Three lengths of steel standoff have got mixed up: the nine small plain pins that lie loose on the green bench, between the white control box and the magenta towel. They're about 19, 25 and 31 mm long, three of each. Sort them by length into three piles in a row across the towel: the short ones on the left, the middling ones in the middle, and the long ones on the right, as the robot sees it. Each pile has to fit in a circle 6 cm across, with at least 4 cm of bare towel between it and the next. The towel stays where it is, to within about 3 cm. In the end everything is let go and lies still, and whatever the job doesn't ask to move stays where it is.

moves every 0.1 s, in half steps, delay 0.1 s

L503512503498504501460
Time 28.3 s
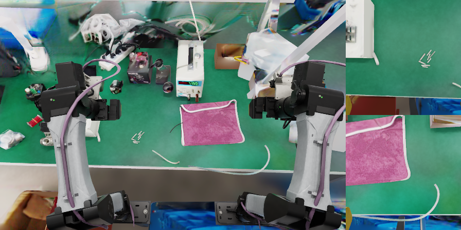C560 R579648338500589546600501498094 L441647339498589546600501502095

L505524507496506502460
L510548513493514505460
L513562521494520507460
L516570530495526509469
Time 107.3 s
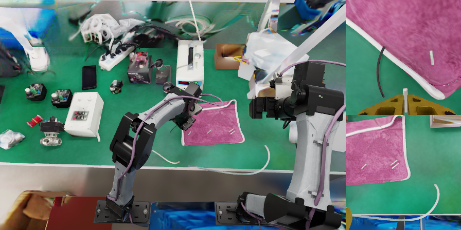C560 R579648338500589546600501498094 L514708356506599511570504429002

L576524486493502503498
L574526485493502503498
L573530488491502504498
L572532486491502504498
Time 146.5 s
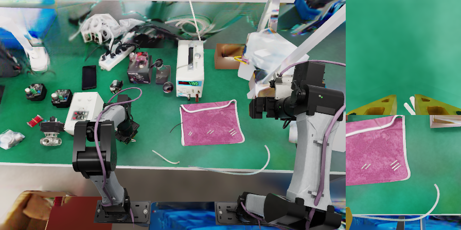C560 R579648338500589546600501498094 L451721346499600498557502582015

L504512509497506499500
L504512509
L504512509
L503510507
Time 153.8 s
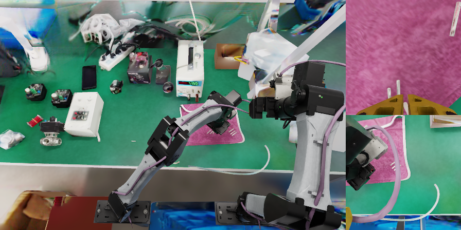C560 R579648338500589546600501498094 L549715354511599511567501426004

L506542493495502504497
L505536496
L505534496
L505534496
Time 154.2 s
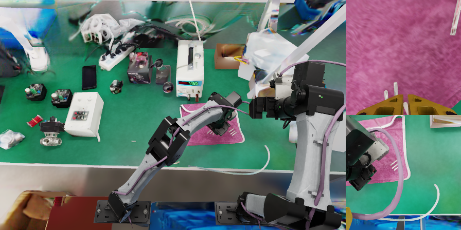C560 R579648338500589546600501498094 L549716354511599511567501426004

L504534498497500503514
L504530498497500503507
L504520498
L504504500
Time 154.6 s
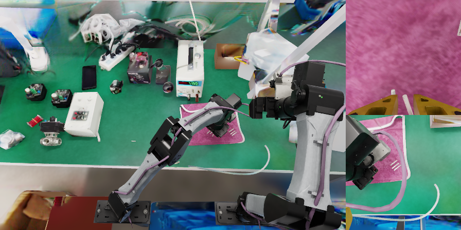C560 R579648338500589546600501498094 L549721354508599509567501425010

L503494501
L503494501
hold
L500496500
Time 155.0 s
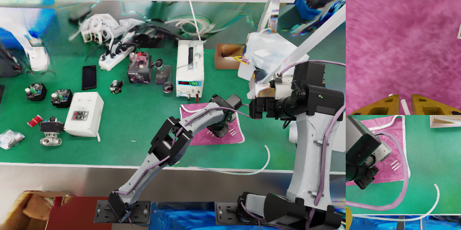C560 R579648338500589546600501498094 L550721354509599509566501425010

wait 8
L496484500
L493472499
L480452497500504500500
L469434498501506502500
L446422496503512503505
L429416496503516503505
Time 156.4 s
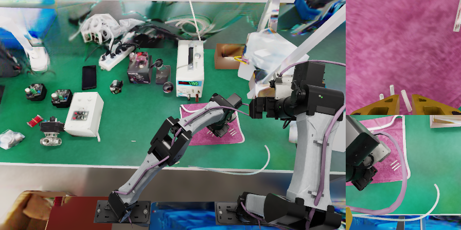C560 R579648338500589546600501498094 L548716353508599508565501424011

L410428497504520505500
L402446499504524505500
L400468497503528507500
L404478498505530507500
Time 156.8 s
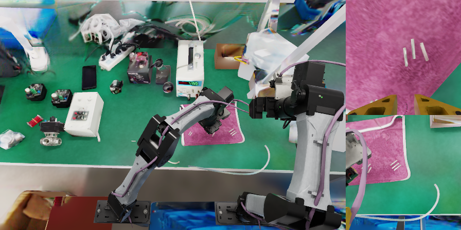C560 R579648338500589546600501498094 L534707351507599508558503419014

L410482502506530504500
L410484502508530503500
L411484504510532503500
L411488504510532503500
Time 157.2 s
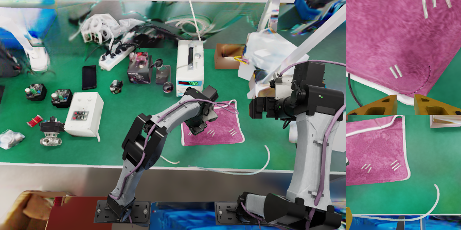C560 R579648338500589546600501498094 L520706350504600507547504412014

L411490504510532504500
L411494504509532505500
L411498504509532505500
L410500502509532505500
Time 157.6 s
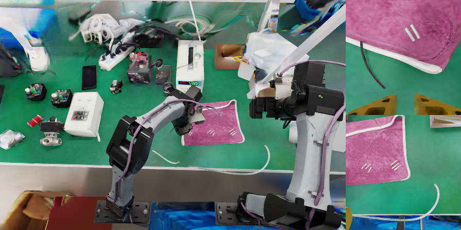C560 R579648338500589546600501498094 L506706350503600509536507407014

L409502500509532505500
L410502497509532505500
L411504499509534505500
L411506499509534505500
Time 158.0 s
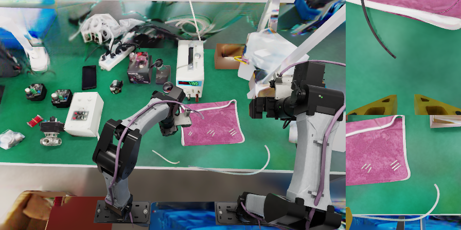C560 R579648338500589546600501498094 L491707349501599510524509403014

L410508497507534506500
L412508497507534506500
L412508495507534506500
L413508494507534506500
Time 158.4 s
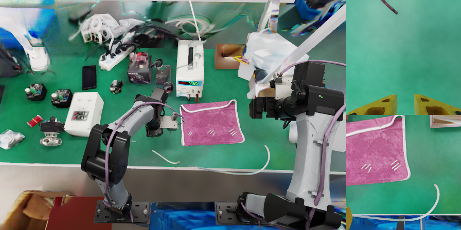C560 R579648338500589546600501498094 L477709349500599512511511401014

L418508494507532506500
L429508494506528504500
L441508494505526502500
L463504493503520501500
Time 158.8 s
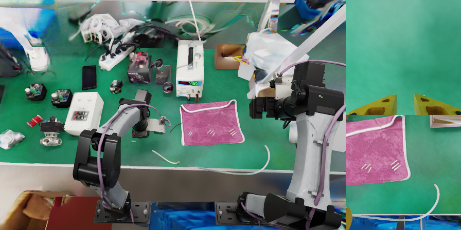C560 R579648338500589546600501498094 L465710349499599513501513401014

L471504492503516501500
L477504492502512499500
L474504489502510499500
L474504489501508497500
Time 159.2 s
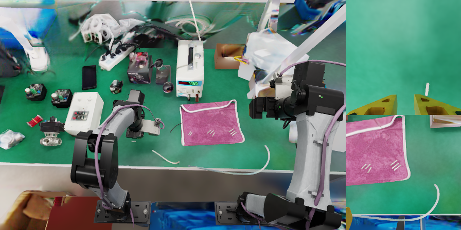C560 R579648338500589546600501498094 L461711349499599514495514401014

L478502487501506497500
L480502489501506497500
L482504488499506498500
L484504487499506498500
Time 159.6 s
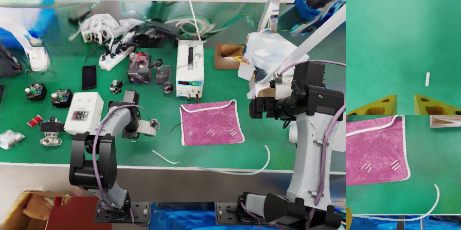C560 R579648338500589546600501498094 L457711349498599515493515401014

L488504487
L495504487
L497504488
L499504487
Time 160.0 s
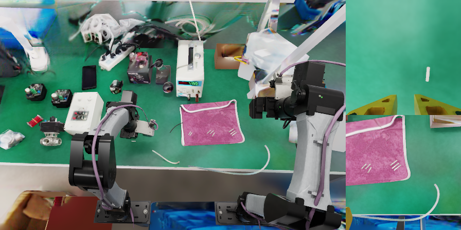C560 R579648338500589546600501498094 L456711349498599515492515401014

L499502487
L498502486
L500502489
L500500494
